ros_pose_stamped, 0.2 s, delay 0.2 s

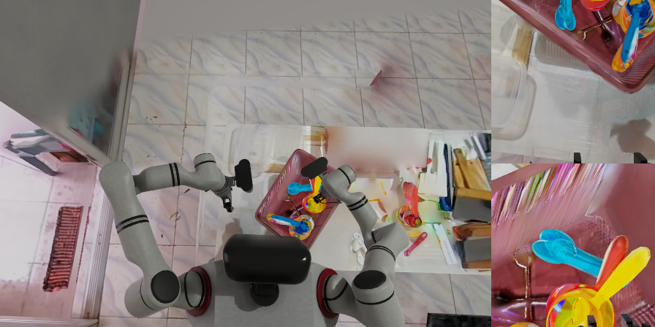R 313 -243 66, 5 -6 -100, 55 -83 8, 32. L 279 104 162, -3 -13 -99, -99 -11 4, 62. Camera 58 39 1249, 31 1 -95, 2 -100 0
right_pose: {position: {x: 0.3126, y: -0.2428, z: 0.0655}, orientation: {x: 0.956, y: 0.290, z: 0.015, w: 0.036}}
right_gripper: {position: 0.0322}
left_pose: {position: {x: 0.2788, y: 0.1044, z: 0.1617}, orientation: {x: 0.743, y: -0.666, z: 0.035, w: 0.058}}
left_gripper: {position: 0.0622}

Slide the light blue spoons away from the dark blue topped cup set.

right_pose: {position: {x: 0.3271, y: -0.1934, z: 0.0802}, orientation: {x: 0.842, y: 0.534, z: 0.038, w: 0.068}}
right_gripper: {position: 0.0579}
left_pose: {position: {x: 0.2953, y: 0.1655, z: 0.1563}, orientation: {x: 0.777, y: -0.627, z: 0.025, w: 0.052}}
left_gripper: {position: 0.0624}
